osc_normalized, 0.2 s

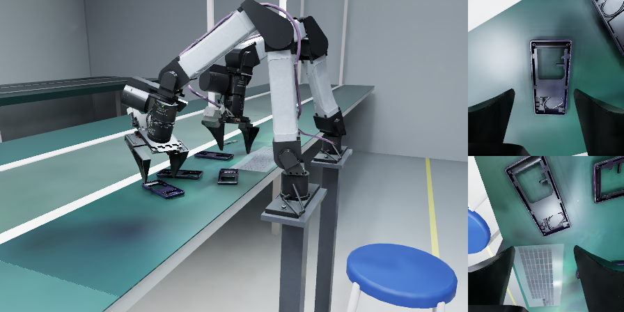R 215 98 81, 3 22 -98, 100 -3 2, 80. L 331 301 47, 39 -15 -91, -43 -90 -3, 79. Camera -227 1099 348, 39 -88 -26, -91 -40 0

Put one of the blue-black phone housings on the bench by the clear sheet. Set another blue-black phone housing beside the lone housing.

[0.023, 0.107, -0.059, 0.006, 0.004, 0.262, -0.85, 0.007, 0.003, 0.004, 0.000, 0.000, 0.000, -0.85]
